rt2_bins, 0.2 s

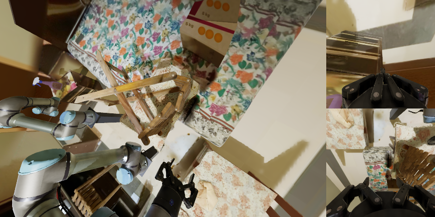R 372 -584 1004, 47 2 -88, 2 100 3, 87. L -236 1062 467, 12 54 -83, -97 22 0, 0. Camera 555 -513 1458, -6 28 -96, 54 -80 -27

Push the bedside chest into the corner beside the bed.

0 128 128 128 128 128 128 1 128 132 127 130 128 126 255
